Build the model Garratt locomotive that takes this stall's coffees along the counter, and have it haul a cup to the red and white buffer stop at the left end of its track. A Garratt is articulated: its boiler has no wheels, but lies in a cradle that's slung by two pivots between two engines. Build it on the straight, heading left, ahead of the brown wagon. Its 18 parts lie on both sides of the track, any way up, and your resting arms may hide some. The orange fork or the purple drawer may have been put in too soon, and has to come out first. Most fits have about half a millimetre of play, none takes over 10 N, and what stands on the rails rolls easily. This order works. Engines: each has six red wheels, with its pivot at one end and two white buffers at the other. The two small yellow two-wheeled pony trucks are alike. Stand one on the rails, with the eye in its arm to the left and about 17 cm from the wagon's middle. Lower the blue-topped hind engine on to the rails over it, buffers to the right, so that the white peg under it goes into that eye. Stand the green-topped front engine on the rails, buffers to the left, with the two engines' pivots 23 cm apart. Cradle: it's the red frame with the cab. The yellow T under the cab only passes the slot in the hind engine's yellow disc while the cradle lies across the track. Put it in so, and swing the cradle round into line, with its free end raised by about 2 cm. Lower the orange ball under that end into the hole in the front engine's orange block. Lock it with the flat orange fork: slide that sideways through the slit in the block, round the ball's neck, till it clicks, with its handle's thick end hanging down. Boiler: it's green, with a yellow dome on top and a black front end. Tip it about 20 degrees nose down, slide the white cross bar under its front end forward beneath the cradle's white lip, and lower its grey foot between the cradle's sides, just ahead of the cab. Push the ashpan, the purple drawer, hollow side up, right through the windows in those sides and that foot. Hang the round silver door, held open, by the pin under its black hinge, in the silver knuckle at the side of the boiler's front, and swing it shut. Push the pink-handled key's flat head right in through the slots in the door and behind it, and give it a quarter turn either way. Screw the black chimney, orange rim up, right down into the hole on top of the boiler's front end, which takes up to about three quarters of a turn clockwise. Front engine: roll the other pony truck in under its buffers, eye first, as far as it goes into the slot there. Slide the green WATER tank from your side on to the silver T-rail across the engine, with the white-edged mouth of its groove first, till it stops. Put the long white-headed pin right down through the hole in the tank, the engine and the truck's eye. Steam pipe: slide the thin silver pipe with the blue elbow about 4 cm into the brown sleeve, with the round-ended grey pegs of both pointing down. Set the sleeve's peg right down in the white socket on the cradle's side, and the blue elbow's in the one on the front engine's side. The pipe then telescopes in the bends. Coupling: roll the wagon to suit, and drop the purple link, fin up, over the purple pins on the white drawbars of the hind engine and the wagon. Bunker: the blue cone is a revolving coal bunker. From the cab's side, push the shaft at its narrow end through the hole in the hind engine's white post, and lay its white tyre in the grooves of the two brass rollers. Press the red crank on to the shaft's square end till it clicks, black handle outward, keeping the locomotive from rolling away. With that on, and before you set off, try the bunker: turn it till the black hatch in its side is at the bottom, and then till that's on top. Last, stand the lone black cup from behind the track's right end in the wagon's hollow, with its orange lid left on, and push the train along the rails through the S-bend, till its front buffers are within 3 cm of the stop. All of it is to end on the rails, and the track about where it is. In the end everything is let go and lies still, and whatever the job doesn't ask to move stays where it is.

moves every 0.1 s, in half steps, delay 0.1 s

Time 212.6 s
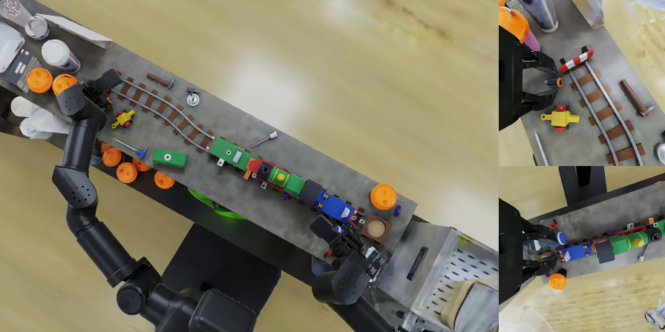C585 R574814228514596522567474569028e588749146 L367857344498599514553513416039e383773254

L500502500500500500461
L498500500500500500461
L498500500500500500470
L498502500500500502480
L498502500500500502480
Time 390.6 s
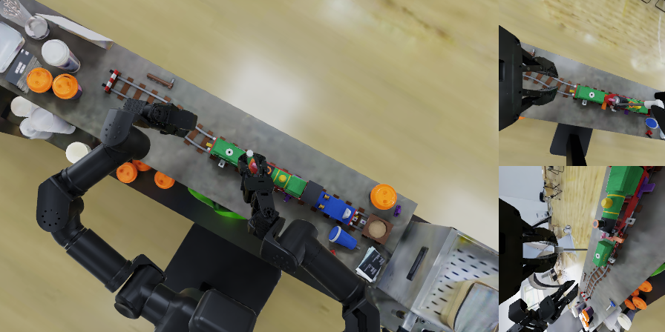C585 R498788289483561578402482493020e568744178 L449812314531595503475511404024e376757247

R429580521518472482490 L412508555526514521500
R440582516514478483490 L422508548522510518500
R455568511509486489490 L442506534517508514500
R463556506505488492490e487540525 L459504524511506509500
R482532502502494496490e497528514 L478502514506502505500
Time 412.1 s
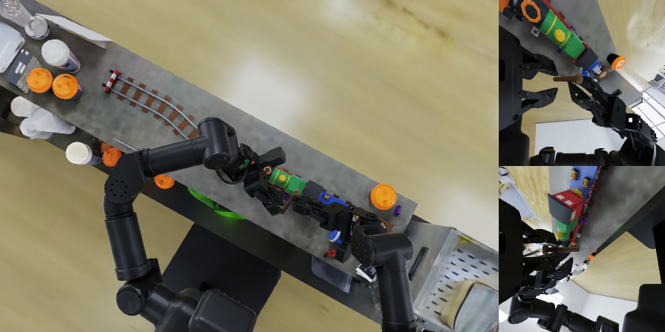C585 R533805252427560533432432471015e583747157 L526810244556558441496430429032e418759264

L467466547
L471468543
L478476534
L490490521
L497498514
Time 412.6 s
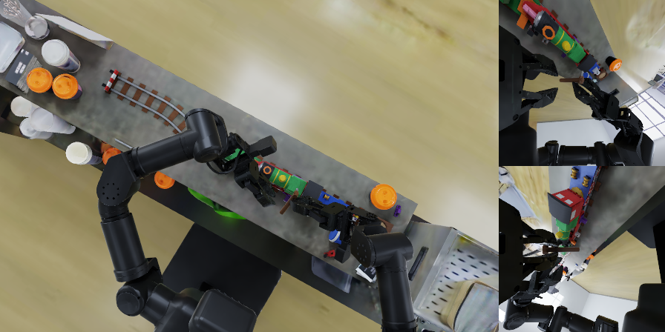C585 R532805252427560533432432471015e583747157 L519804250557558441496430428032e415757263

L499502508
L499504508
L499504508
L499504508
L499504508
L499504508
L499502506
L500502504
hold
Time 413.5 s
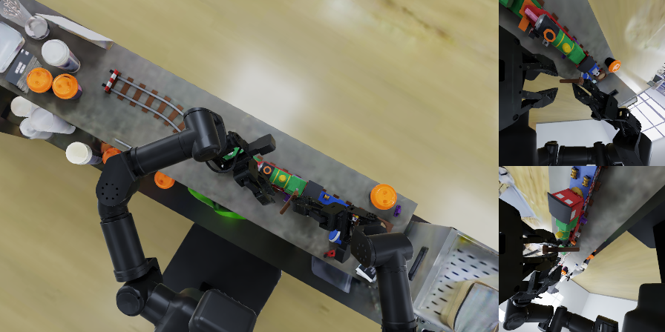C585 R532805252427560533432432471015e584747156 L519804252557558442497431428032e416756263

hold
R494494483500506504490 L499502514506506501500
R485488466497512508490 L495502526512512501500
R482488482495526513490 L496498540522522502500
R475494507492536517490 L494496552530530505500
R472502517489542523490 L495494562538536506500
R472504519487548525490 L492498572542538506500
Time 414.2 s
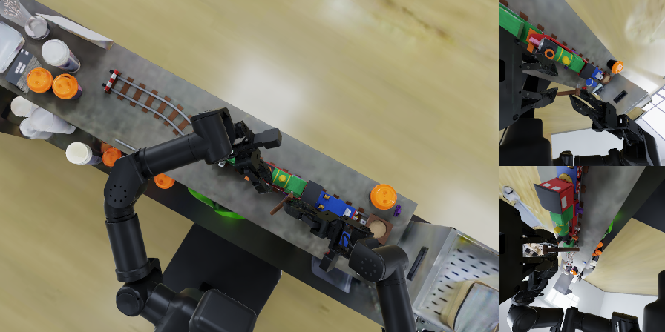C585 R526802252428553546436424488015e587749147 L517804262545570444485445418032e422752262

R472506517487550527490 L490500577543540509500
R468506515487548527490e517542452 L488502579543540509500
R468512513487546527490e514542463 L490502579543540509500
R466512513489544527490 L488502579541540508500
R467522511489544525490 L490508575541540508500
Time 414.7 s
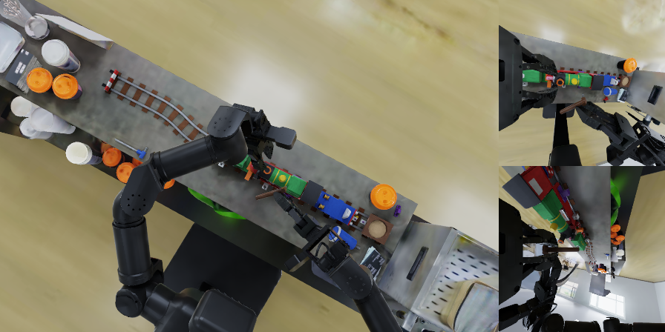C585 R519803259446543572462411524015e591757139 L513805285521592466453479415032e432745259

R467528511489544525490 L488514573541540508500
R463546510489542525490 L490546557541540508500
R459558510489540525490 L494576542541540508500
R459570506488534523490e487558585 L494596517533536510500
R461574504490528519490e483574585 L494602501525528509500
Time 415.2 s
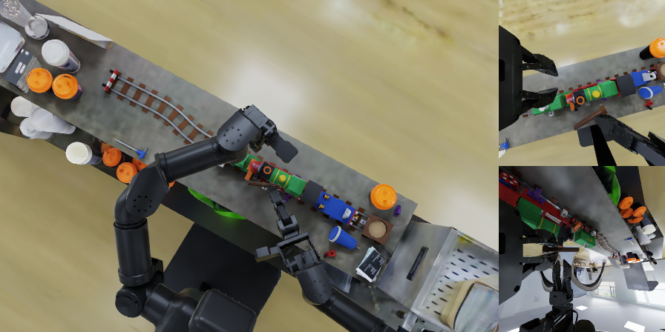C585 R514814264470540586495409541015e590764149 L512817299508600498426505433032e433745259

R470570503492524517490 L494584495517520506500
R472564501493518513490 L495564491512516505500
R477552504495514512490 L496534496506508503500
R483546504495514512490 L497516494
R487542505497514510490
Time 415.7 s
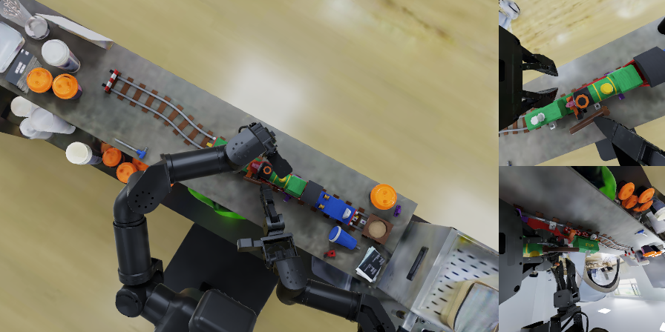C585 R510828265482542589513411545015e585779163 L512830299506600507419509442032e431748260

R487538505497514510490
R488540503495512510490
R489534505497512508490
R494522503498508504490
R496508502
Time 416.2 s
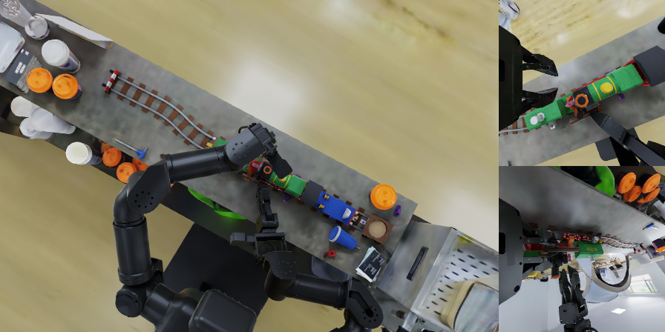C585 R509836266488543589522413545015e580790168 L512830299506600507419509442032e431748260

hold
hold
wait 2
R500498502502498500490
R496496504
hold
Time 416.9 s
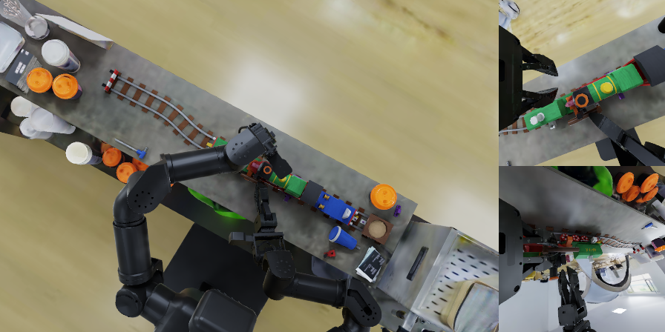C585 R508836266488543589523413545015e580791169 L511830299505600507419508442032e431748260

hold
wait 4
R500508498
R498514498
R498520498
R498520498
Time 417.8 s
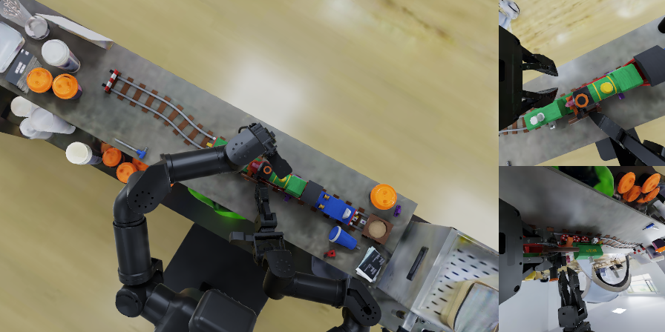C585 R508837266488543590522413545015e579792169 L511830299505600507419508442032e431748260

R498514496
R496506496
R498502500
R500502502
hold
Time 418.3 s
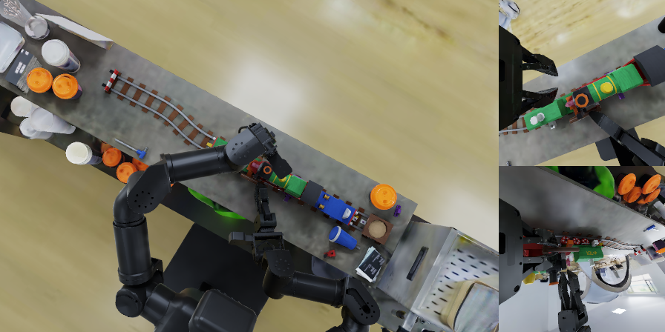C585 R508839266488543589522413545015e579793168 L511830299505600507419508442032e431748260

R502502502
hold
R502504498e497494506
R502508498e497496506
R502512500
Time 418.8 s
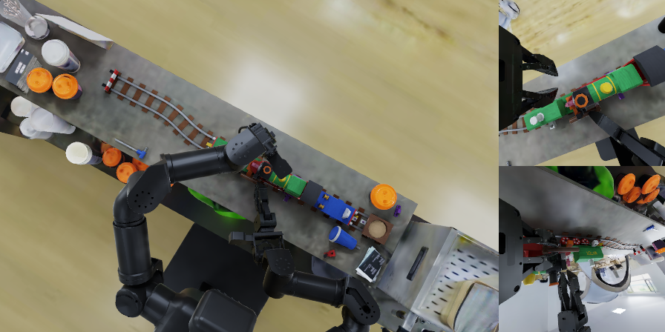C585 R507840266488543589523413545015e579792169 L511830299505600507419508442032e431748260

R502510500
R502506500
hold
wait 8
R500500500500500500514
hold
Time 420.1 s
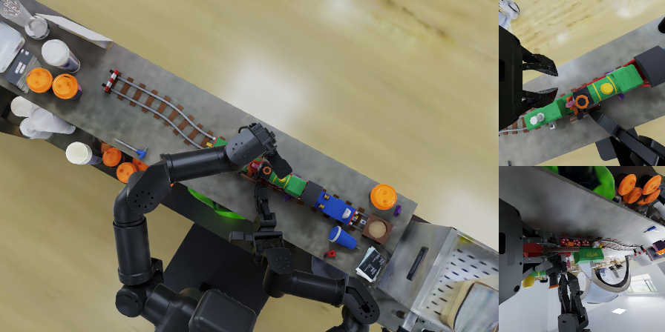C585 R507841266488543589523413545015e579792169 L511830299505600507419508442032e431748260

R500500500500500500514
R498498498500500500508
hold
R496498500
R496498500
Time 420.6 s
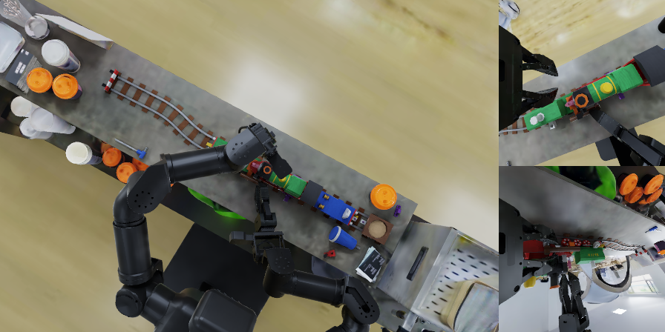C585 R508841266488543589522413545029e579792168 L511830299505600507419508442032e431748260

R496498500
R496498500
R497492490
R498488480
R504482464
R507478454
R506480460
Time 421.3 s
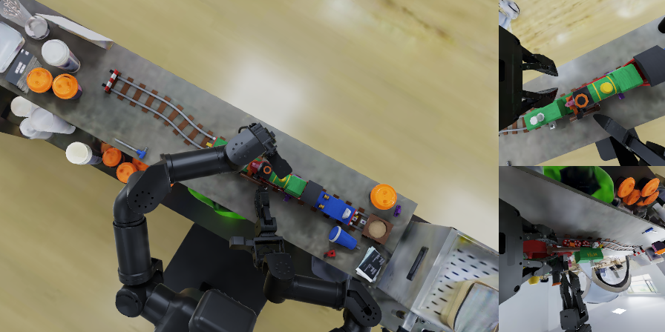C585 R508839261488543589522413545029e580792167 L511830299505600507419508442032e431748260

R505484470
R504492484
R501496494
Re504490498
Re504490498
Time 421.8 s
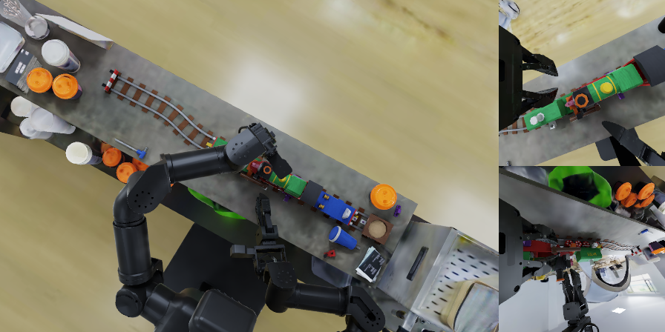C585 R509837256488543589523413545029e582792164 L511830299505600507419508442032e431748260

R502496502
hold
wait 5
R500482500496502502500 L482492500500508504500
R500460500494504501500 L464484500499514506500
R498420504494506503500 L439470502501522510500
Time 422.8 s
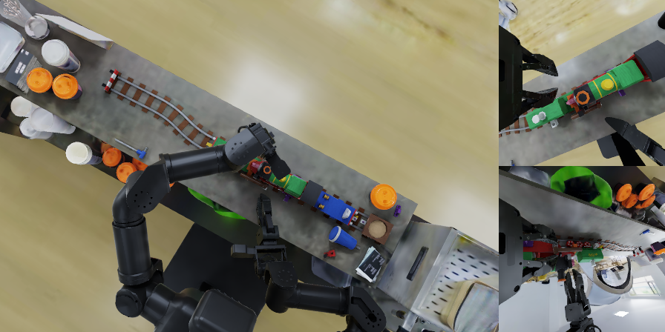C585 R510834256490546588523415547029e582789166 L508830298503600506416506446032e428747260

R496404500487508505500 L424462500502530514500
R510384497483514506500 L424462500502534514500
R528370499481518506500 L430466501501532514500
R579394480471526505500e513336495 L436474499500534516500
R612402468465532506500e525342454 L442480500502536516500
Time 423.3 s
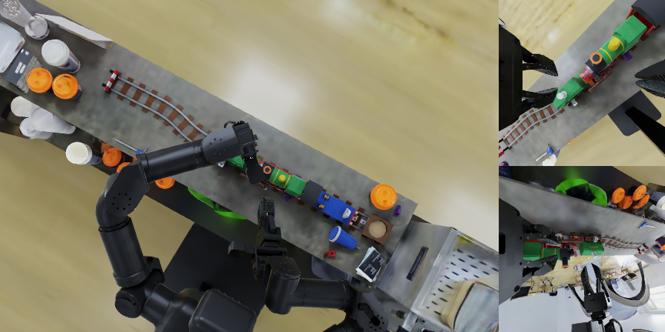C585 R513820252495561579530426560029e580778172 L491823298493599507405495470032e418744259

R639426465467534505500e532376423 L448484500502538518500
R637460462472530503500 L450486501502538518500
R631488456470528501500 L453488503502538518500
R630494454468526503500e516446423 L453490503500538518500
R630492454468526503500 L457492503500540518500
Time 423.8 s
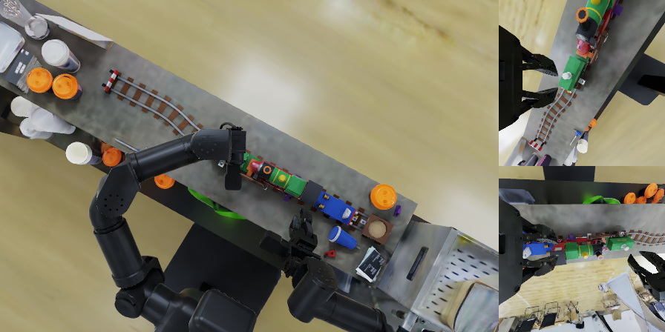C585 R545811239508585551551452571029e585753156 L477820297479597514403478508032e414743258

R630492452468528503500 L459492504502540518500
R611504458470526503500 L462494502502538518500e505480492
R594514464474522501500 L464494502502540518500e507476491
R569520473480516500500 L461492504504542521500
R550520481484514500500e488470495 L459494504502544522500
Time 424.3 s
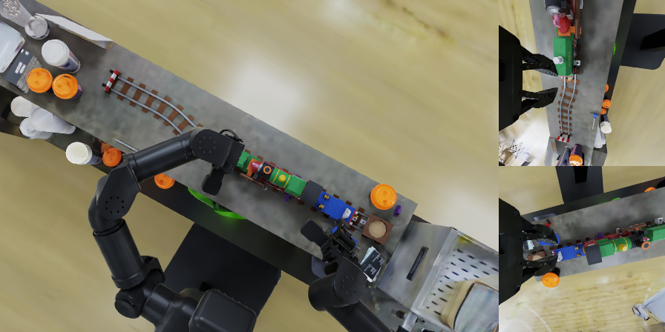C585 R568813230513595527565471570029e586744146 L468819298471593523415463538032e414741257

R525512491492508501500e488472497 L456496499501548524495
R512500499 L452498499501552524495e493484491
R504496502 L446498498499552524495e483484490
L440492500499552524500
Re490478497 L434496497497552524500
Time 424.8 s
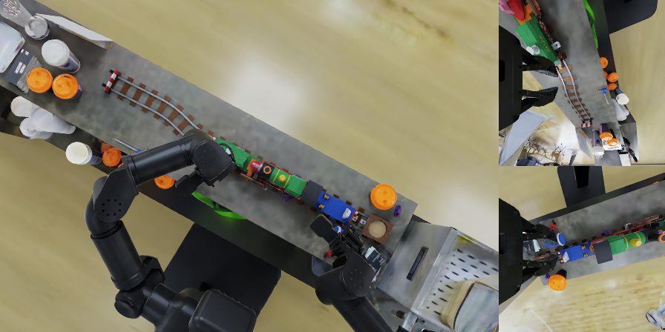C585 R573815228513597522569475568029e584740145 L455819298465585539450448569028e412739256

Re488474497 L430498497496552522500
R506494501 L416498495494554521494
R502496502 L406498496491552523494e443436446
L394502495489550523492
Re490480499 L373508499489556527495e385450413
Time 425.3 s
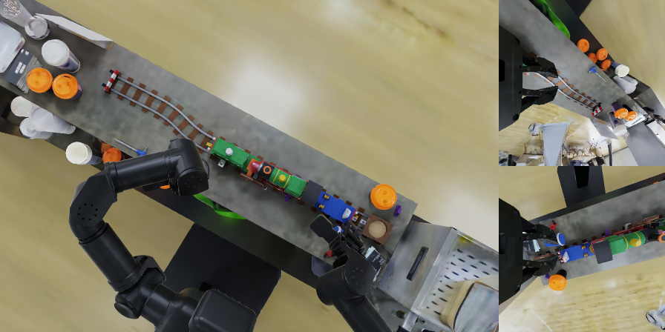C585 R573815228513597522569475569029e583737144 L436821297469582548492447584022e399738252

Re488478497 L351534498489560529500e356478402
R506496501 L340560491487560529500e352472382
R504498500 L345592481483558526500e374470384
L351620466479556526500e400472397
Re490484499 L363636449476550522500e428480420
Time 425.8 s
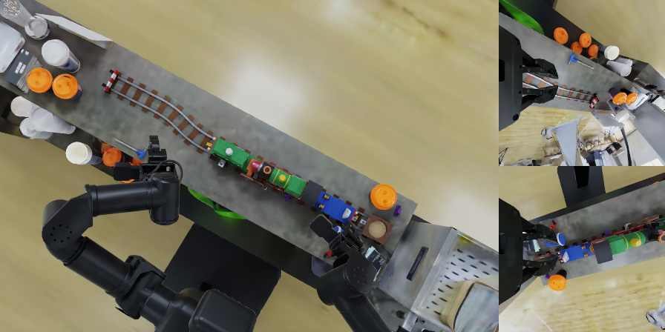C585 R573815228513597522569475568029e581734144 L415827303471577557519447582018e386732241

Re488480499 L374638440476540520500e457486449
R504496502 L397612445480526514500e481492474
R502496502 L422578459487510509500
L463528490
L486506501
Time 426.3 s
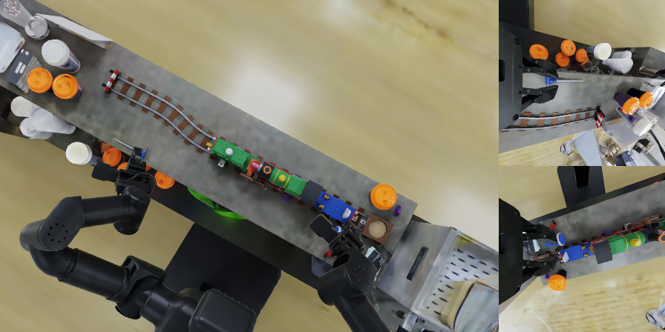C585 R573814228513597522569475568029e580732144 L394851296476581554543460581018e378730233

L498496504
L498496504
L498496504
L498496504
L500496504
L500496504
L500496504
L498498504
L498498504
L498498504
L498498502
L498498502
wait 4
L497502506
L497508508
L497512508
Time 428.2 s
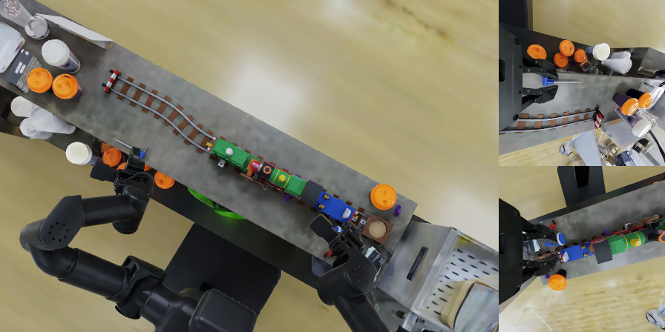C585 R573815228513597522568475569029e580732144 L394850297475580554543459580018e378730233

L497514506
L499510506
L500510504
L500510504
L500510504
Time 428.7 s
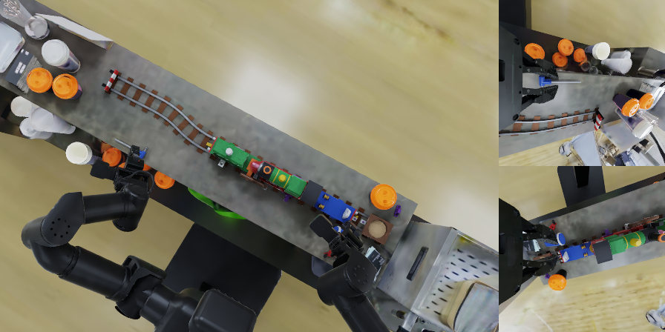C585 R573815228513597522568475569029e580732144 L393852298475580554543459580018e378732235

L500508504
L500508502
L500508502
L502508502500500498500
L502508502
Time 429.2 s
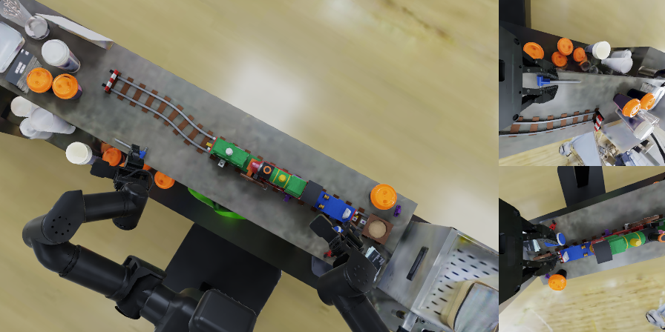C585 R573815228513597522568475569029e580732144 L392854299475580555543459580018e378733236

L500506500
L500506502498500498493
L500506502500500498493
L498504504500500500494
L500506502
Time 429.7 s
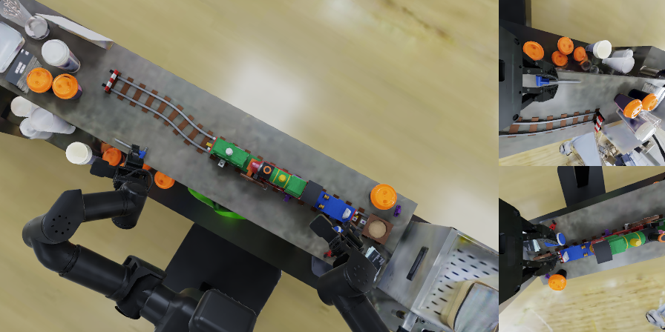C585 R573815228513597522568475569029e580732144 L392855300476580555543458580013e378733236

L502506502
L502506502
L502508502
L502506500
L502504498500500500489
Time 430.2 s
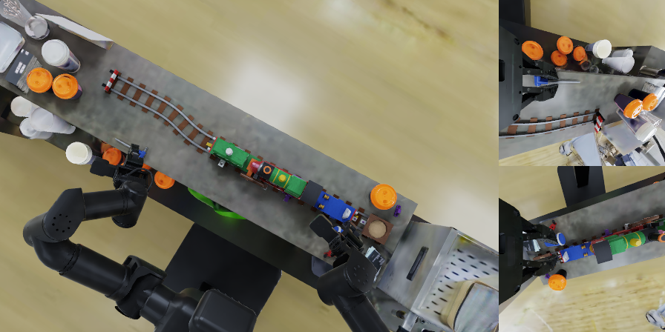C585 R573815228513597522568475569029e580732144 L392856300476580555543459580011e378734236

L502504498500500498489
L502504498498500498494
L502504496498500500495
L502504496498500500495
L502504496498500500495
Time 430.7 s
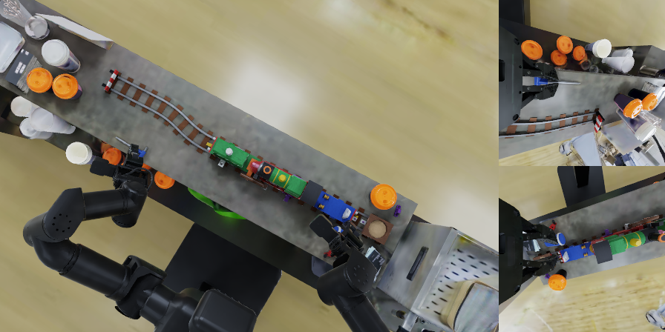C585 R573815228513597522568475569029e580732144 L391856301476580555543458580006e378734236

L504504496
L504504496
L502504496
L500504496
L500504496
L500504496
L500504496
L500504496
L500504496
L500504496
L500504496
L500504496
L500504496
R483506504498494500500 L511490495499494494495
R469512507496488500500 L521476492499490490495
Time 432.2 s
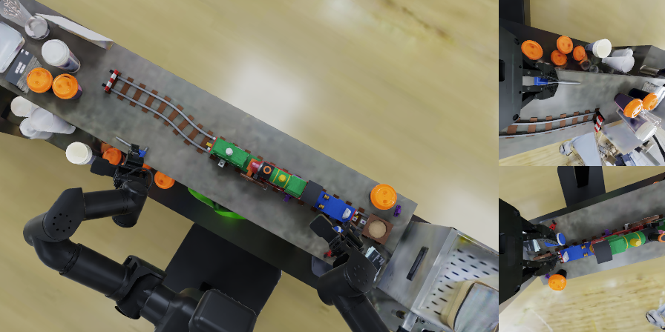C585 R573815228513597522568475569029e580732144 L392855300476581554542459581006e378734236

R444520512492482501500 L537456496499488486495
R430524517490478501500 L542444500502486484495
R415530519490472501500 L556424502503476476495
R411532521490472501500 L567414497499468468495
R414532519490472501500 L574420504502464462495e477500471
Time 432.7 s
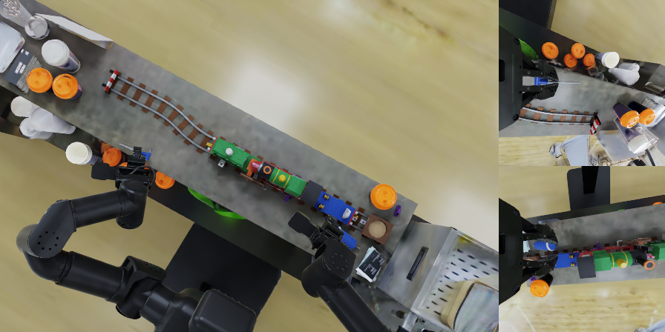C585 R557820232510598517555480581029e576730154 L400845296479586546520458588006e374732230

R417530519490474501500 L565434509504460460495e477514486
R420528518490474501500 L557452508502460460495
R420528518490474501500 L552464506500460460495
R424526518490476501500e472520559 L546474505500458460495
R426526518490478501500e474524558 L542480506500458460495
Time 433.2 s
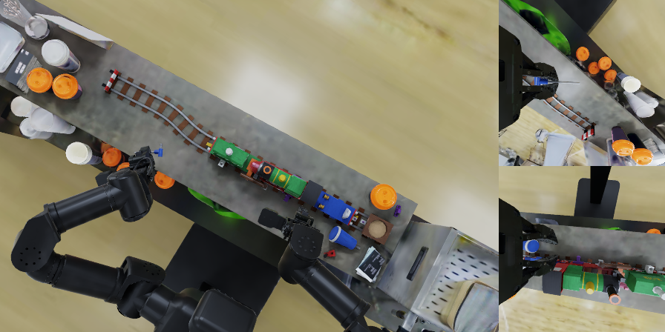C585 R538827236506599510535488593029e568730167 L415835294495592539473461588006e367736226

R436524513492482501500 L538486504498458460495
R451518509494484501500 L536490504498458462495
R475508505498492502500 L532492501496458461495
R492502503 L530496499494458461495
L528494501494458461495
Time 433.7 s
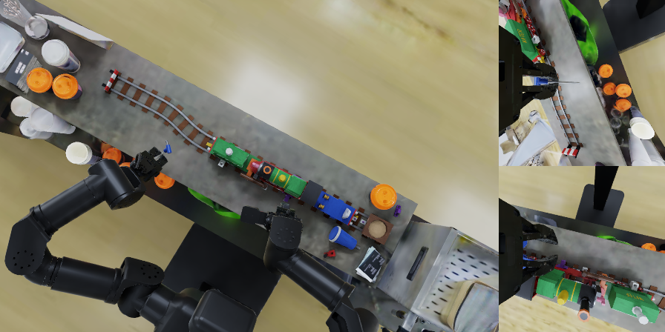C585 R527831239505600506523493597029e563733176 L425833292514592536431482571006e362741223

L528494501492460463495
L526496499490462463495
L528498497488462463495
Re506512503 L529498493486464462495
Re508512503 L531498493484466462495
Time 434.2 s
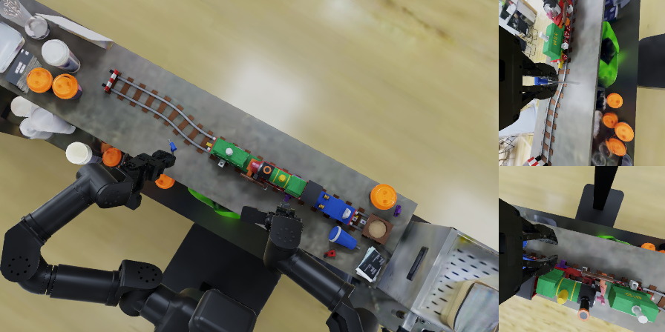C585 R527831239505600506523493597029e563733176 L435832291535587535410520539006e358743216

L533498493482468460495
L533498491480468458495
L533498491478468457495
L533498491478470459495
L535500492478472459495
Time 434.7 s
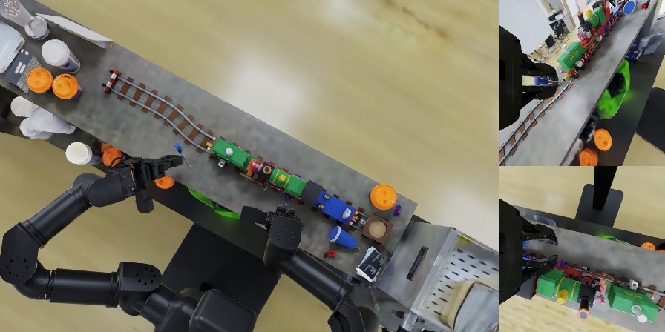C585 R526831239505600506523493597029e564734176 L444832290554577533417555509006e356745213

L537502490478472457495
L537506490478476459495
L540508486480478464495
L539508490482478466495
L544510487483482468495
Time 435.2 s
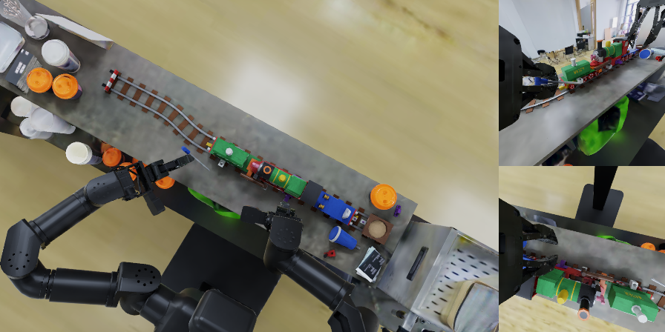C585 R527831239505600506523493597029e564735176 L454833288572559536446581476006e355750214

L550518485483482468495
Re506510503 L558522482481482468495
Re506512503 L565532479483484472495
R496502498 L565538479486488476495
L557534478490492483495
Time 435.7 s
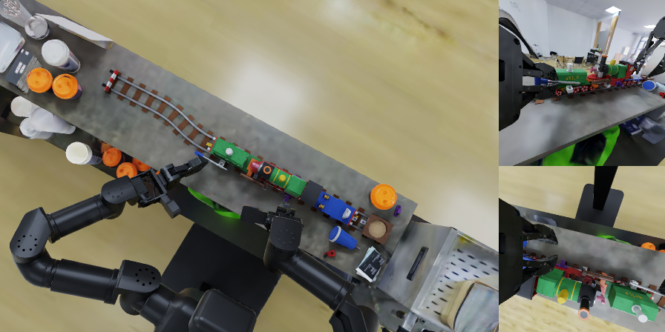C585 R527831239505600506523493597029e565736176 L467839286579544542474587458006e355759221

L546528483491494487495
L527514489495496491495
L513504493
L504498496
L504498498
